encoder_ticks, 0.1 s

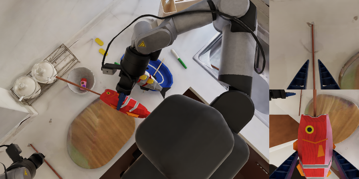R joints -90 -75 84 -115 45 -50 111, 264 -24 407, -24 66 -71, 26 -66 -70, 77. L joints -21 80 -27 -101 -105 -67 -113, 360 413 246, 21 0 -98, 1 -100 0, 21. Camera 141 30 1240, 15 -15 -98, -70 -71 0
1028,1197,3000,734,2559,1484,3310,77,1807,2963,1746,899,848,1289,759,21

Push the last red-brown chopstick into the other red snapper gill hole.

1028,1197,3000,734,2559,1484,3310,37,1806,2917,1703,946,806,1332,771,22
